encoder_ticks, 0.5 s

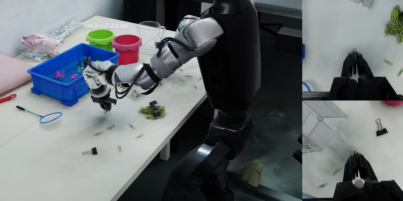R joints -27 -38 7 -2 -6 72 50, 285 -221 29, 33 19 -92, 48 -88 -1, 5. L joints -52 35 -35 36 13 13 -71, 317 132 24, 3 -38 -93, -100 -8 0, 7. Camera -390 1056 759, 43 -74 -52, -86 -51 0
1736,1617,2133,2029,1982,2867,2612,5,1454,2451,1647,2458,2192,2199,1242,7

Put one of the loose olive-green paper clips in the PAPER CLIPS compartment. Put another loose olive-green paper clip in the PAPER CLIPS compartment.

1670,1594,2176,1997,2082,2535,2815,0,1464,2386,1716,2143,2146,2516,1230,0
